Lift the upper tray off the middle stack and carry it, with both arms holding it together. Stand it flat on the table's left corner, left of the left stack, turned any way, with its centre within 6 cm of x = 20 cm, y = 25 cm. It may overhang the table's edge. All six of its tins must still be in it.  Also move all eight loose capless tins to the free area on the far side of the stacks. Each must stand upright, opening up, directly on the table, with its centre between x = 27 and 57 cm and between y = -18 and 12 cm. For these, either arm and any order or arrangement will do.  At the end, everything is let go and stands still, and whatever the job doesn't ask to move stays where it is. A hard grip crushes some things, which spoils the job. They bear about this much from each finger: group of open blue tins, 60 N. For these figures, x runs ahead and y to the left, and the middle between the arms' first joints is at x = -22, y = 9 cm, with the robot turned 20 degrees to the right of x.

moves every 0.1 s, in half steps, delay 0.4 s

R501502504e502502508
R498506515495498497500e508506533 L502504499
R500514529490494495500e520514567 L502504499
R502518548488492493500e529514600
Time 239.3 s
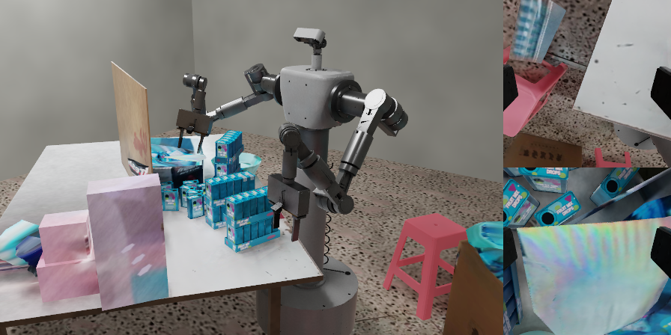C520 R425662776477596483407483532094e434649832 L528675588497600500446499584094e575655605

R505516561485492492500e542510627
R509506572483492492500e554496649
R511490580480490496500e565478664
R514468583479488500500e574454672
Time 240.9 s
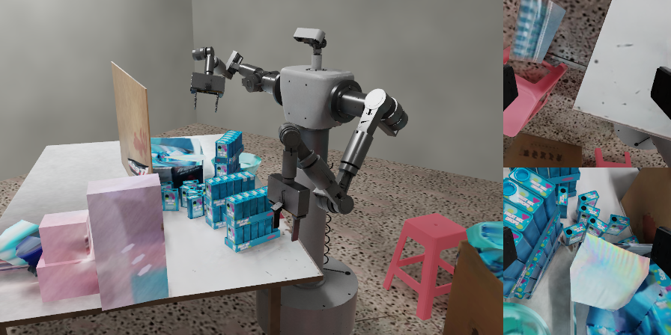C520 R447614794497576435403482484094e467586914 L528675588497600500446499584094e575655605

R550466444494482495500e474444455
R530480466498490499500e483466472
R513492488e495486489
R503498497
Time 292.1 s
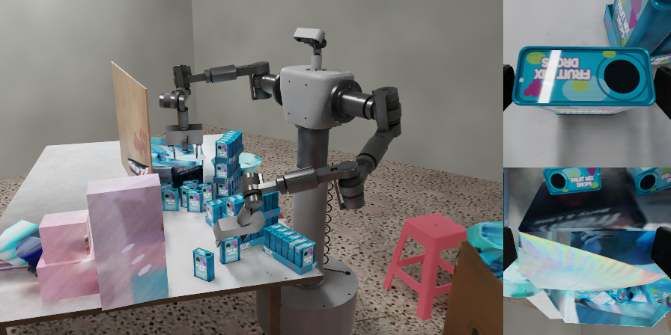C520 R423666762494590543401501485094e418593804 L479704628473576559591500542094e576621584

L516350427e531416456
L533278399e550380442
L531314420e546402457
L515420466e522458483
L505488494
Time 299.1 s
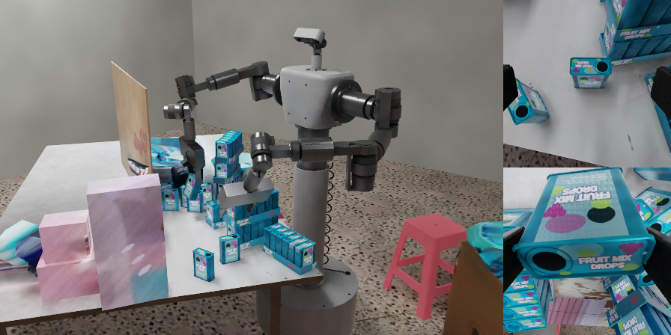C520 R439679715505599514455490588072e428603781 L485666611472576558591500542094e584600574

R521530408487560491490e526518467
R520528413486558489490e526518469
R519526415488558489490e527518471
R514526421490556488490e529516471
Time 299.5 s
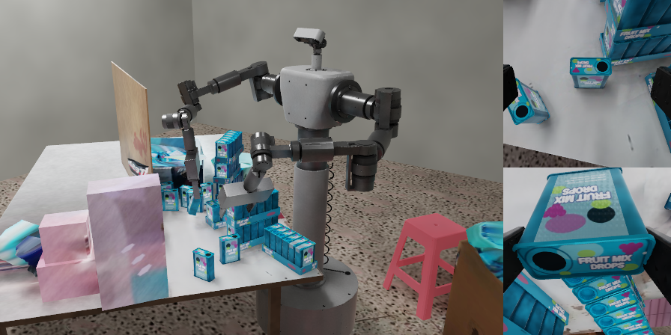C520 R444686694512599498500502600072e433607773 L485666611472576558591500542094e584600574

R515524425490554486490e528516473
R511522432492552486490e524516476
R511520438492548486490e525514478
R510518443492544488490e523512481
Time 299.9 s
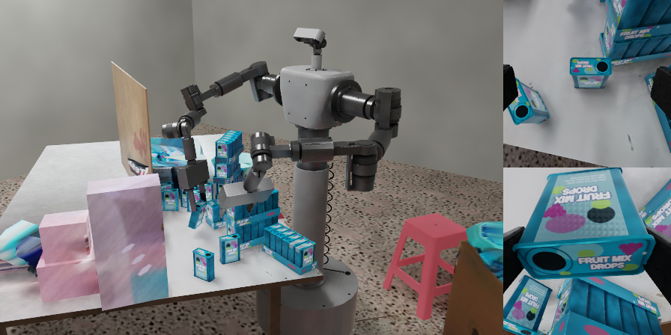C520 R447693675515597483546509589072e439611767 L485666611472576558591500542094e584600574

R506516450494540487490e523510481
R506516457494536487490e520510484
R504514463495532491490e519508486
R504510472498526492490e515508487
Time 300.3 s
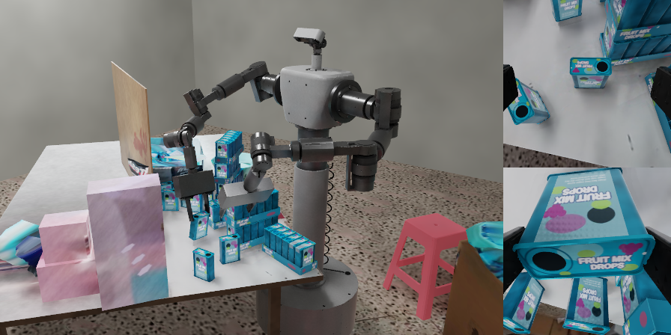C520 R449697661515594470577508563072e445614762 L485666611472576558591500542094e584600574

R504508478498520492490e514506490
R504506484496514495490e507504496
R502504491499508496490e503502497
Re503500497
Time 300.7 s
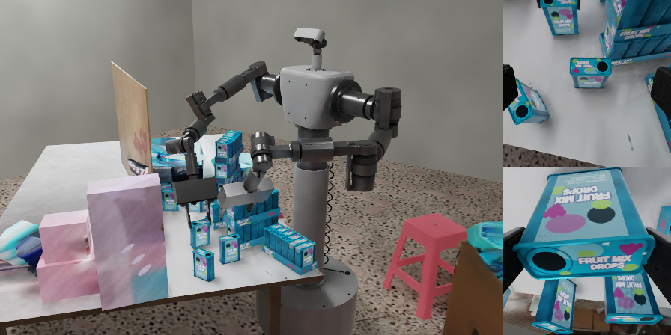C520 R450700652513592463592503539072e449616758 L485666611472576558591500542094e584600574

hold
hold
hold
hold
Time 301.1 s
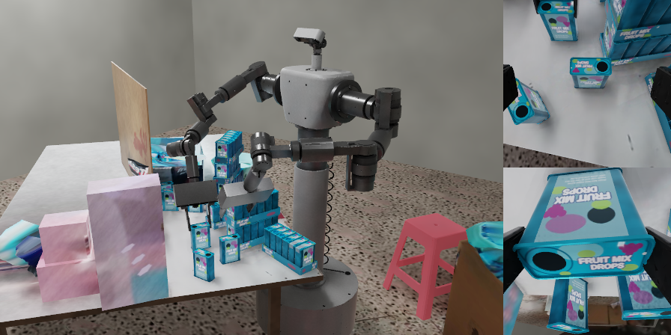C520 R450702649513591460595500530072e451617757 L485666611472576558591500542094e584600574

R500498500500500500523
R500498500500500500523
R500500500501500502508
hold
hold
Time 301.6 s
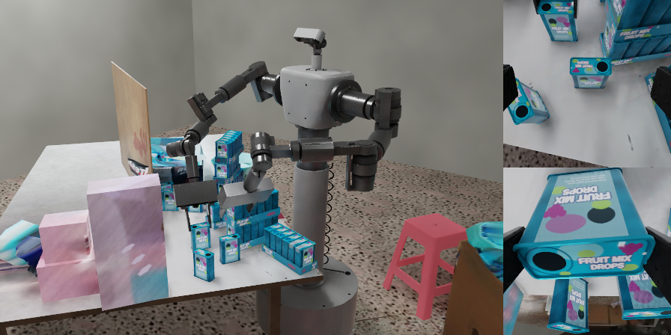C520 R450702649513591460595499530079e451617757 L485666611472576558591500542094e584600574

hold
hold
R497502509502498501500e495500506
R483504541510492505500e483498513
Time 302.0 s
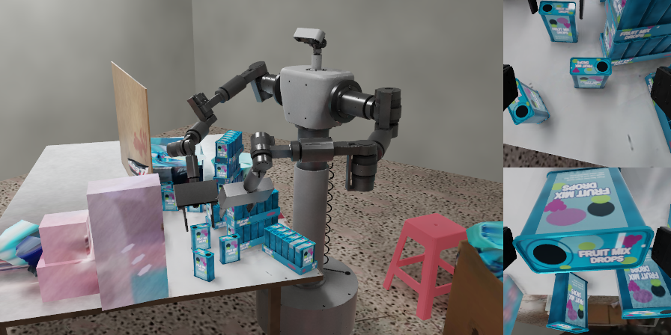C520 R451702649513591460595500530094e450617757 L485666611472576558591500542094e584600574

R466506581520488513500e470492526
R447506616531486520500e458486535
R428502644538484524500e454482543
R411492666541486527500e448480551
R402480677544488531500e447478555
R402468677544490531500e453476553
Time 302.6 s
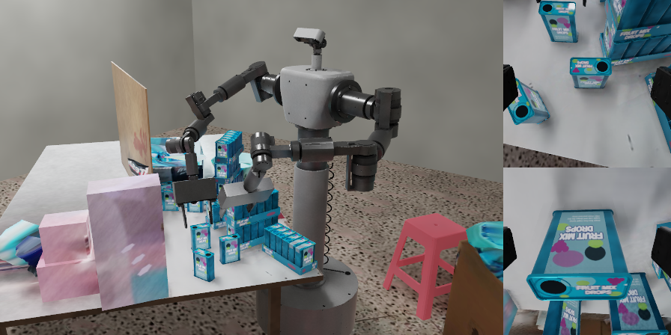C520 R447702661509595472593502537094e446615760 L485666611472576558591500542094e584600574

R409458665540494530500e459478552
R420456640535498525500e467480545
R442462607527500519500e476484532
R466476562516500512500e487490519
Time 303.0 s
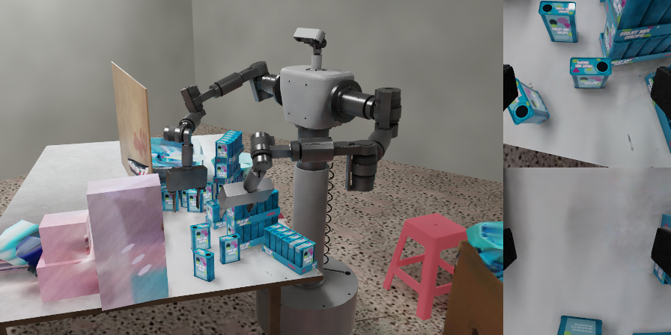C520 R429700697490599504587507549094e437611770 L485666611472576558591500542094e584600574

R488492522506500505500e496496507
R497498503
hold
hold
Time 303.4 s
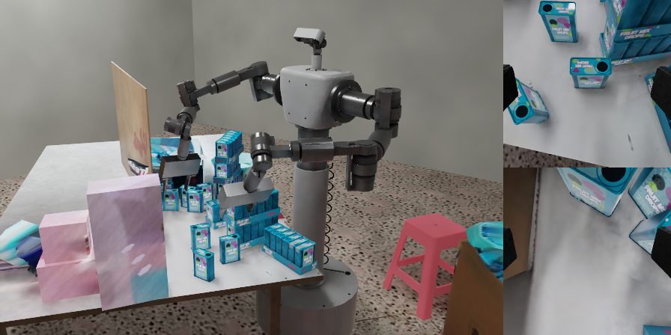C520 R414692724474593526585509552094e430608779 L485666611472576558591500542094e584600574

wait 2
R459510575520514513500e497512511
R397512710554536536500e491534532
R400498728559538539500e490536536
R458494611530518518500e497518518
R494500516506502505500
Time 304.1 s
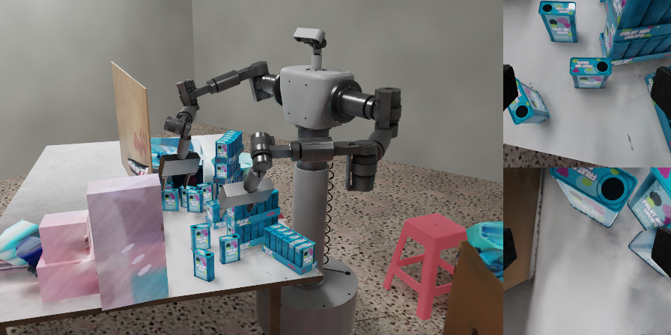C520 R411691728471591531585510551094e429608780 L485666611472576558591500542094e584600574

hold
hold
hold
hold
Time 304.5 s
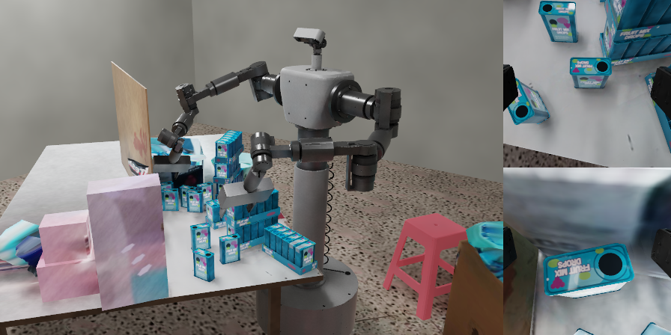C520 R396691761464570562592514538094e428613785 L485666611472576558591500542094e584600574

R501526496e508514493
R500572487500498500500e523538479
R502580487e527544478
R505540494e514522490
R502508499
hold
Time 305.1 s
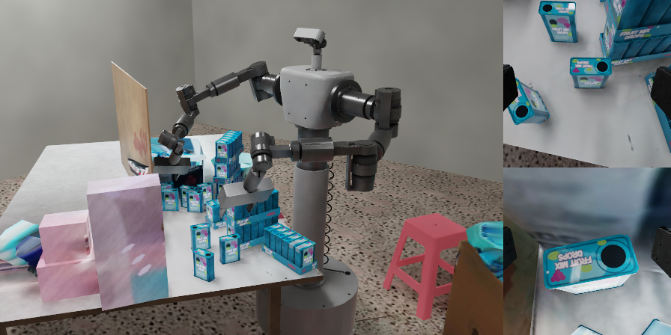C520 R396696760464570561592514538094e429614784 L485666611472576558591500542094e584600574

hold
hold
R500498500500500500493
R500498500500500500493
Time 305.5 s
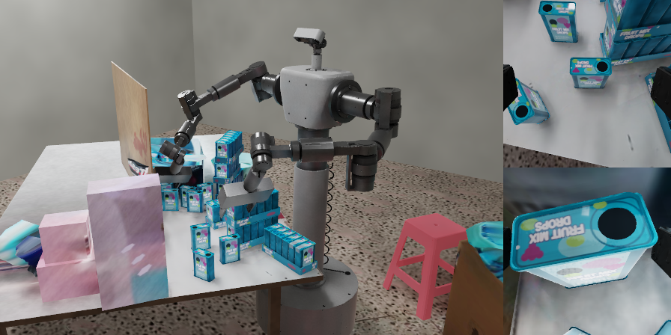C520 R397704759463570561591514539094e432619781 L485666611472576558591500542094e584600574

R500498500500500500486
R500498500500500500486
R500500500500500500486
R500500500500500500486
R500498500500500500486
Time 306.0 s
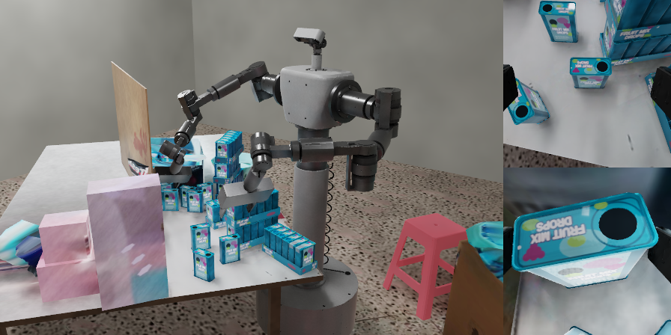C520 R396704759463570561591514539085e432619781 L485666611472576558591500542094e584600574

R500500500500500500493
R500500500500500500493
R502500499500500500493
R513456486497498497490e490474501
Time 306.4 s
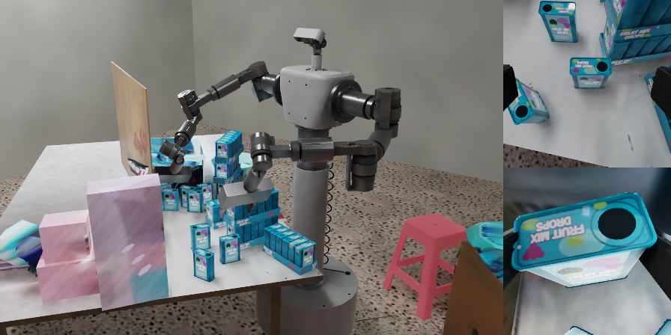C520 R396704759463570561591514539075e432619781 L485666611472576558591500542094e584600574

R538358466496498493490e477416499
R556288463498494492490e474374495
R546322480501492496490e483394499
R517422495e494454500
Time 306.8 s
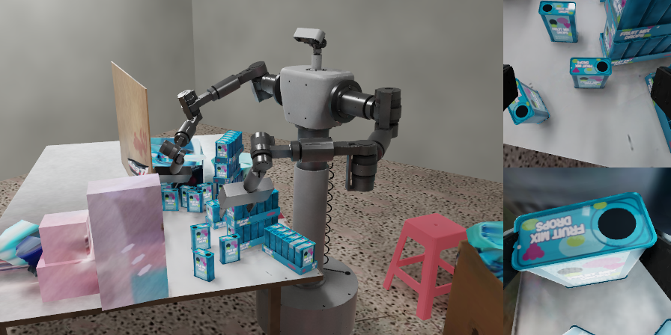C520 R397702758463571561591514539075e431617781 L485666611472576558591500542094e584600574

R502488499
hold
hold
hold
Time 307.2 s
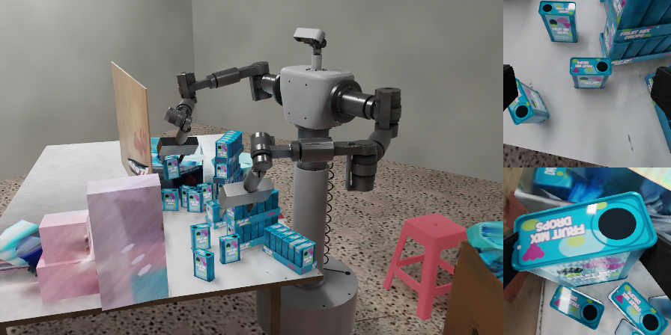C520 R407668752464573558590510543075e427598781 L485666611472576558591500542094e584600574

R499506484498494499490e503500495
R497516440493474496490e509502483
R498528388488450493490e518502470
R511532338483430492490e527504457
R530526304482416495490e533504449
R550514287485410498490e538504445
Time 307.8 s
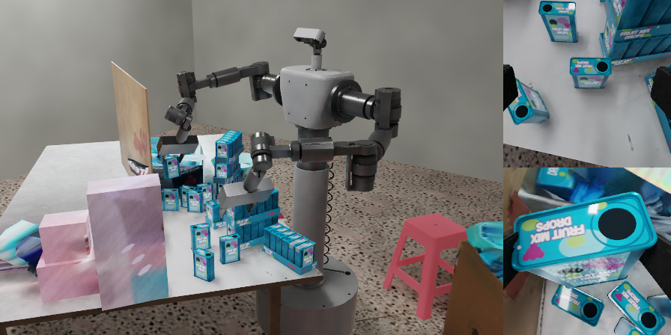C520 R406668749462574556588510547075e428598780 L485666611472576558591500542094e584600574

R569500290487412504490e540504446
R579490314487420506490e537502456
R575486357492438507490e528502467
R550490416495464506490e518502478
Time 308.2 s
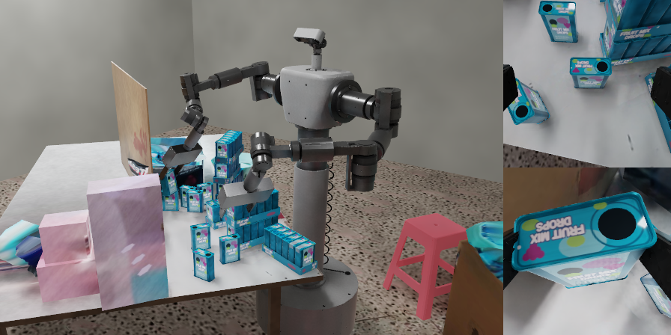C520 R410674713444581519550514586075e433598771 L485666611472576558591500542094e584600574

R521496471498486501490e507500494
R503498497
hold
hold
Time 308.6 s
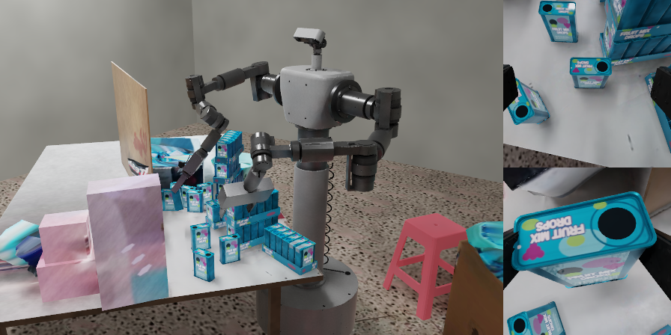C520 R425672677441579482499522598075e440599762 L485666611472576558591500542094e584600574

hold
R499504490498498501490e503504497
R496516464498494501490e512514490
R491530436498486501490e523528481
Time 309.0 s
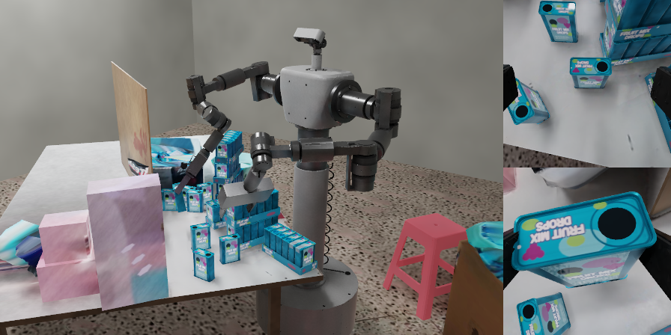C520 R427672675442578479495522597075e441599761 L485666611472576558591500542094e584600574

R490542415496480501490e531538476
R485552406497476505490e540546472
R483562407498474509490e547550469
R484568417499472511490e550548471
R485570429503472512490e551546475
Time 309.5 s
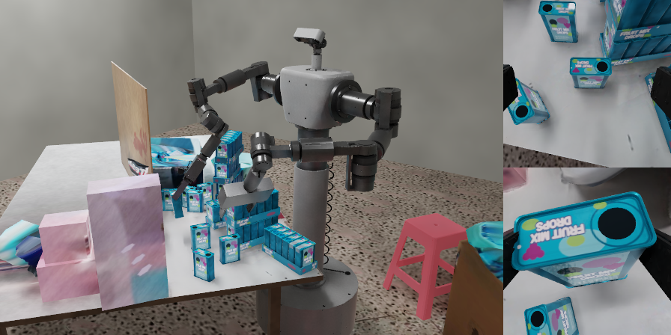C520 R424677666443577474487523596075e445603759 L485666611472576558591500542094e584600574

R490568447506474513490e551542476
R497564463505478511490e542534481
R500550477505482509490e532526488
R503530489504490505490e519514494
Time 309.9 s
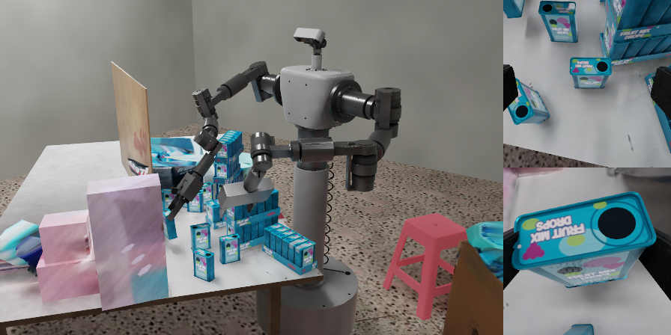C520 R419690647444573462466521591075e454613753 L485666611472576558591500542094e584600574

R503510495e508504498
hold
hold
hold
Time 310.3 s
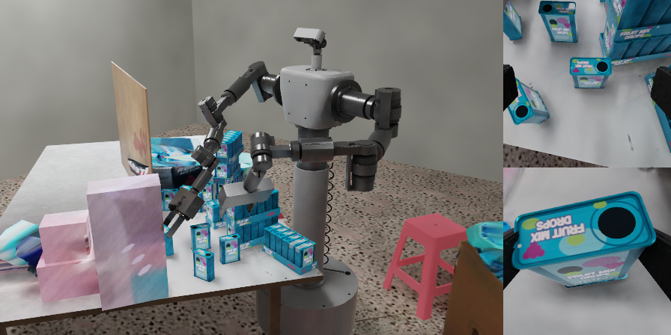C520 R418702640444570456451514586075e462620749 L485666611472576558591500542094e584600574

hold
R500500500500500500520
R500500500500500500520
R500500500500500500506
hold
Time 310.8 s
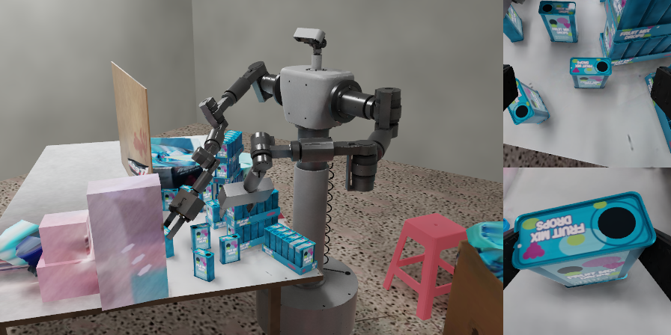C520 R418703639444570456450514586075e463620749 L485666611472576558591500542094e584600574

hold
hold
R500490500e491496505
R502468501498500499500e476484509
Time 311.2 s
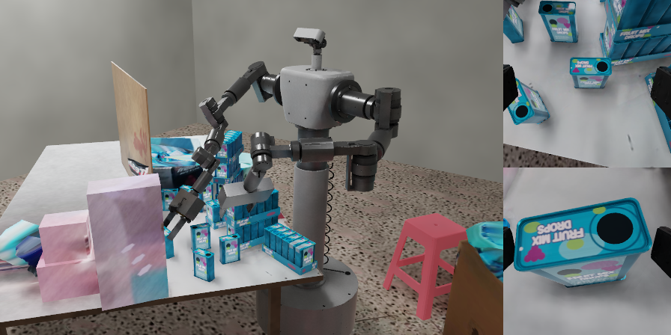C520 R418703639444570456450514586094e463620749 L485666611472576558591500542094e584600574

R509448508e457466517
R512440526e446450522
R517448551504500499500e438438529
R516464583512502499500e437430533
R510480605518504499500e445428533
R504490613519504501500e453434533
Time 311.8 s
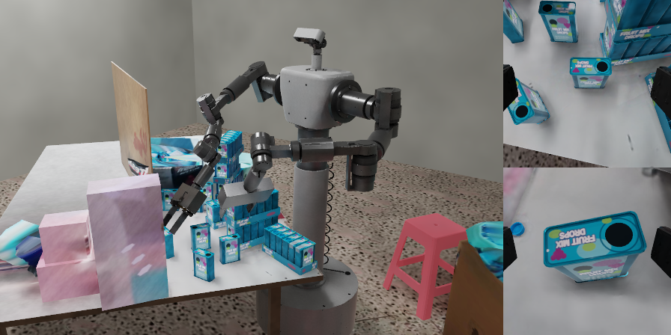C520 R421695640445570455450516585094e458615751 L485666611472576558591500542094e584600574

R498498605518504503500e464448527
R495500568513504500500e482468516
R495498526e493488506
R497498505
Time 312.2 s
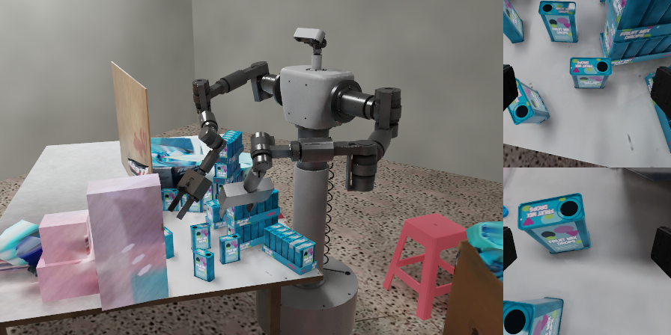C520 R425689659446575463452509587094e446602757 L485666611472576558591500542094e584600574

hold
hold
hold
R491506519500504500500e492504509
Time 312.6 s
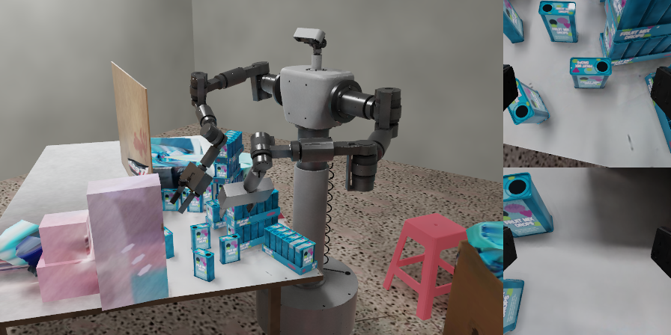C520 R425689671445577469453501588094e441595761 L485666611472576558591500542094e584600574

R470516567502514499500e468516539
R444526627505524496500e444528577
R427530676505532496500e426536611
R425522704502538499500e426538632
R431512710501538502500e437536641
R442500692501534504500e454530634
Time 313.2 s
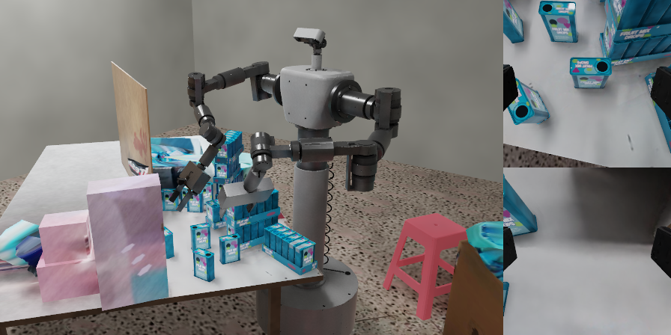C520 R422689677444578472458502591094e438596764 L485666611472576558591500542094e584600574

R458494656501528504500e470522609
R478496594499518504500e484512567
R490498536499508502500e495504524
R499500504
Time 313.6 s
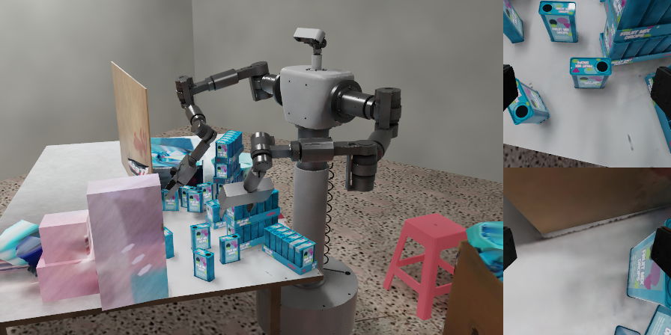C520 R406694723438578492486500599094e423604793 L485666611472576558591500542094e584600574

hold
hold
hold
R501526496e505516494
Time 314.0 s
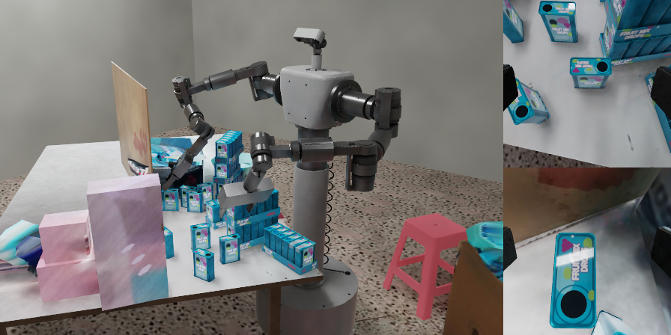C520 R401693741436577499498500600094e419607807 L485666611472576558591500542094e584600574

R503574489e516548483
R505582488502502499500e517554480
R505542496e511528488
R502508499
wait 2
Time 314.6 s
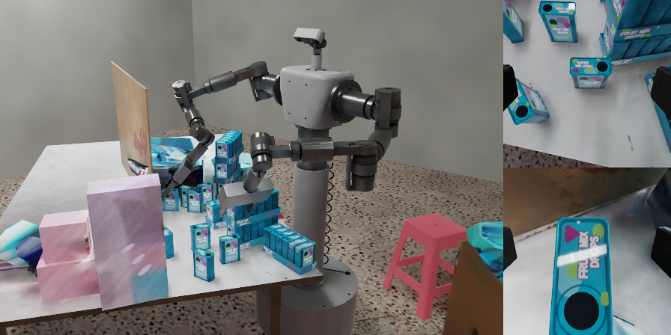C520 R402702739436577499498500600094e421612805 L485666611472576558591500542094e584600574

hold
R500500500500500500493
R500498500500500500493
R500498500500500500486
R500498500500500500486
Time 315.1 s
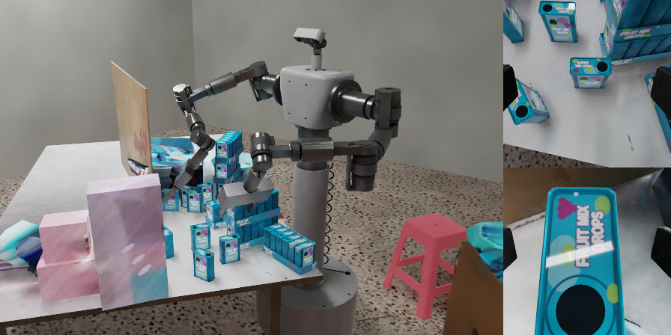C520 R402706739436577500499499600094e422615804 L485666611472576558591500542094e584600574

R500498500500500500486
R500500500500500500486
R500500500500500500486
R500500500500500500486
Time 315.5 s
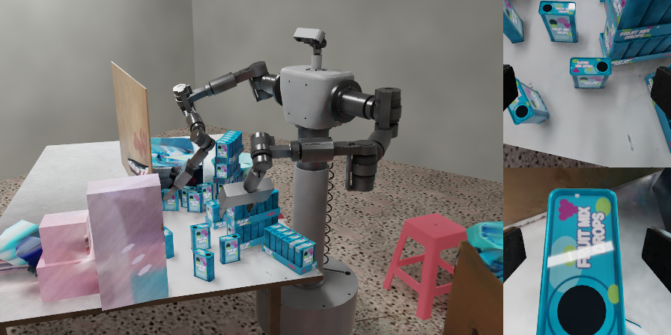C520 R402706739436577500499499600081e422615804 L485666611472576558591500542094e584600574

R500500500500500500486
R500500500500500500486
R500500500500500500486
R500500500500500500486
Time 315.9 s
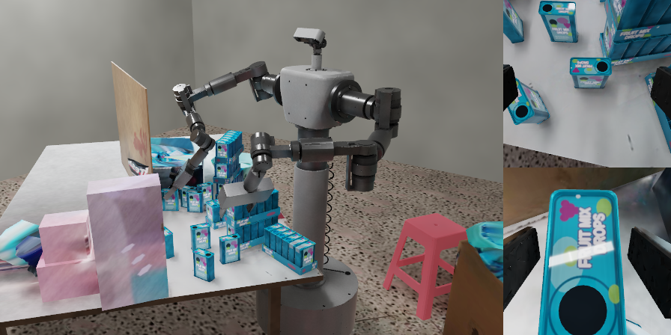C520 R402705739436577500499499600058e422615804 L485666611472576558591500542094e584600574

R500500500500500500486
R500500500500500500486
R500500500500500500486
R500500500500500500493
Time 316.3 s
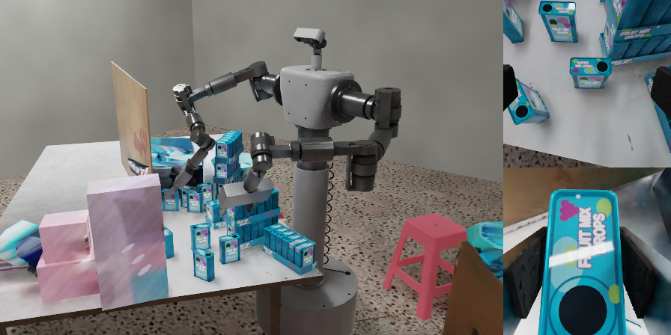C520 R402705739436577500499499600037e422615804 L485666611472576558591500542094e584600574

R502482449498494501493e508496471
R515442345498482501493e527484402
R537408279500474500490e551472354
R545420320500478500490e550474379
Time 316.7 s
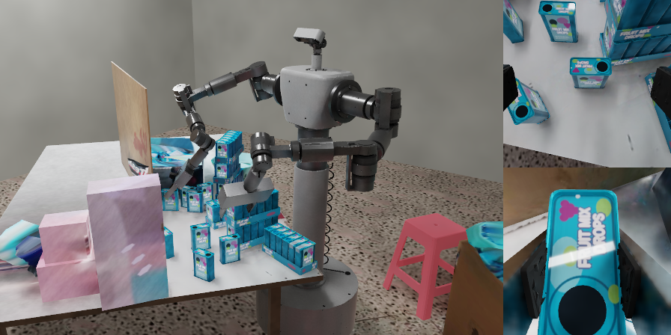C520 R402705739436577500499499600031e422615802 L485666611472576558591500542094e584600574

R527466423498492501490e524488447
R505494488
hold
hold
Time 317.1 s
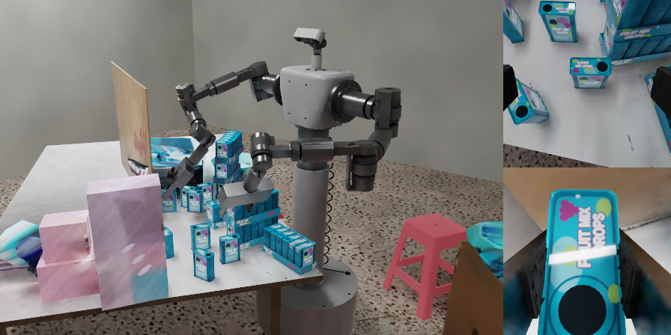C520 R406692707437577491485499599031e428612785 L485666611472576558591500542094e584600574

hold
R504506484501496498490e504502493
R513520444501484496490e518510476
R526534398499472496490e533520457
R540542365499464496490e549526440
R548546352499458498490e561528432
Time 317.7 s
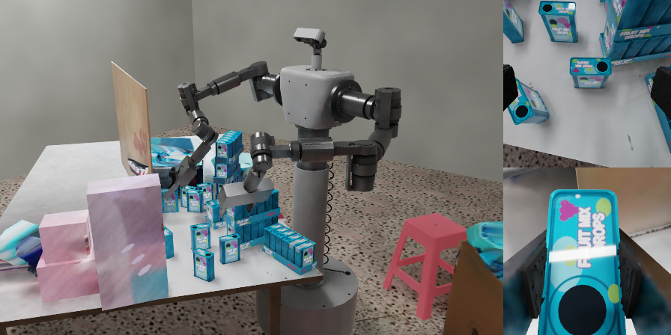C520 R408690700437577489483500598031e431611778 L485666611472576558591500542094e584600574

R551542356498458501490e564528435
R552534374499462502490e562524442
R545524403499470502490e552518456
R529514443499482502490e532510474
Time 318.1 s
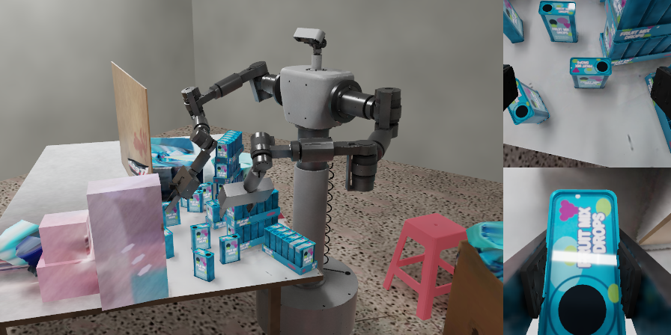C520 R413698678443579476461500592031e438614770 L485666611472576558591500542094e584600574

R513506480498494501490e512504490
R503500495
hold
hold
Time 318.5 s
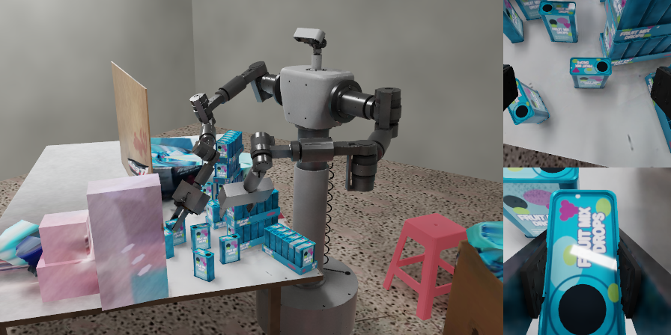C520 R423704654450577461438499579031e449619759 L485666611472576558591500542094e584600574

hold
R500500500500500500524
R500500500500500500524
R500500500500500500509
hold
